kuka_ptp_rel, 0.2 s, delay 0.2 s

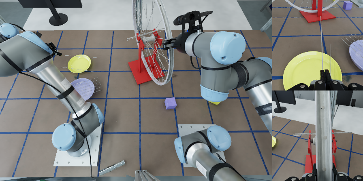R joints 106 -126 118 -135 -87 -3, 358 -116 491, 72 26 -64, 35 -94 0, 24. L joints -44 -131 -68 -119 56 153, 586 577 152, -6 -83 -55, -100 7 1, 4. Camera -114 24 942, 46 0 -89, 0 -100 0

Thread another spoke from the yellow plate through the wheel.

R: GRIP(0.2)
L: PTP_REL {A1 -0.08, A2 7.21, A3 -5.30, A4 0.18, A5 -2.17, A6 -3.18}
L: GRIP(0.1)
